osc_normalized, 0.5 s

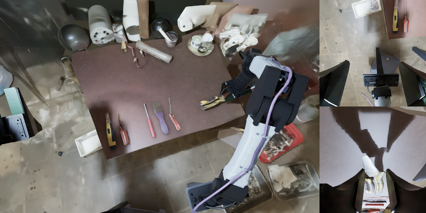R 367 -423 39, -1 1 -100, -99 -14 1, 36. L 274 257 406, 48 -3 -88, -3 -100 1, 87. Camera 93 -34 800, 37 -9 -93, -25 -97 0

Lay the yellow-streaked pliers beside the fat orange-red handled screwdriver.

[0.008, 0.001, 0.009, -0.001, -0.001, -0.003, 1.00, 0.000, 0.000, 0.000, 0.000, 0.000, 0.000, -1.00]
